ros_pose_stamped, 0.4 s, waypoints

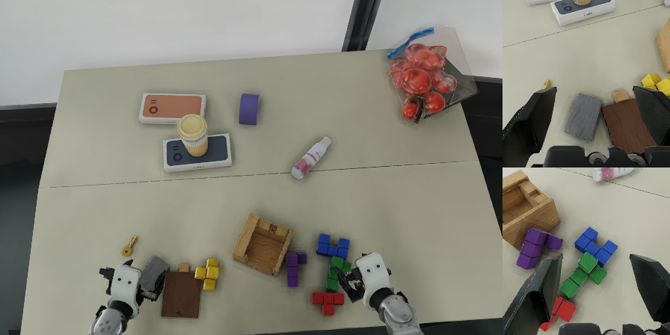R 267 -201 123, 74 37 -56, 45 -89 0, 61. L 249 239 120, 83 -22 -51, -27 -96 -3, 72. Camera 48 -8 1058, 43 3 -90, 3 -100 -2
right_pose: {position: {x: 0.2673, y: -0.2006, z: 0.1228}, orientation: {x: -0.860, y: -0.206, z: -0.454, w: 0.108}}
right_gripper: {position: 0.0609}
left_pose: {position: {x: 0.2494, y: 0.2394, z: 0.1205}, orientation: {x: 0.859, y: -0.126, z: 0.493, w: 0.056}}
left_gripper: {position: 0.0716}

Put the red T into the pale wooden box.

right_pose: {position: {x: 0.2679, y: -0.2034, z: 0.1235}, orientation: {x: -0.862, y: -0.199, z: -0.454, w: 0.109}}
right_gripper: {position: 0.0604}
left_pose: {position: {x: 0.2501, y: 0.2165, z: 0.1275}, orientation: {x: 0.869, y: -0.160, z: 0.461, w: 0.080}}
left_gripper: {position: 0.0597}
